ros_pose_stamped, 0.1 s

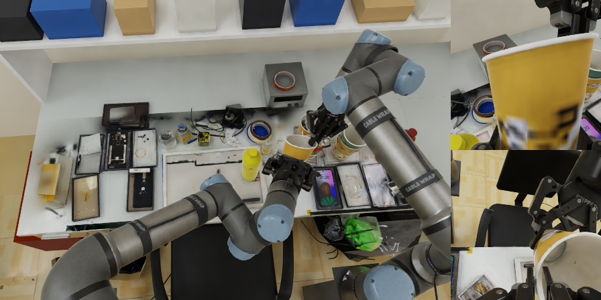R 404 -287 352, -50 41 -76, 13 91 40, 13. L 367 -223 294, 71 -35 -61, -47 -88 -4, 70. Camera 5 8 1220, 41 -4 -91, -9 -100 0
right_pose: {position: {x: 0.4037, y: -0.2867, z: 0.3524}, orientation: {x: -0.008, y: -0.939, z: -0.215, w: 0.269}}
right_gripper: {position: 0.0125}
left_pose: {position: {x: 0.3667, y: -0.2230, z: 0.2944}, orientation: {x: 0.868, y: -0.227, z: 0.432, w: 0.090}}
left_gripper: {position: 0.0702}

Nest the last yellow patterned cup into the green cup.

right_pose: {position: {x: 0.4035, y: -0.2867, z: 0.3523}, orientation: {x: -0.008, y: -0.939, z: -0.215, w: 0.269}}
right_gripper: {position: 0.0000}
left_gripper: {position: 0.0359}
